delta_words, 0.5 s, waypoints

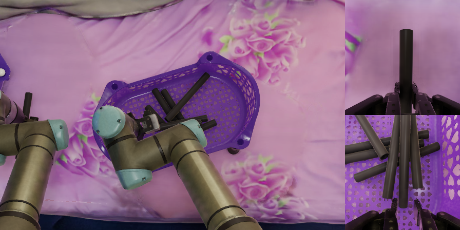R -92 1352 276, 18 98 6, 31 0 -95, 28. L -444 1367 319, 0 100 0, -100 0 7, 20. Camera 1433, 0 97 25, 100 0 0

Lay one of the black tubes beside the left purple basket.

R down 51 tipaway 0 close 1 L down 41 near 1 tipaway 0 close 20
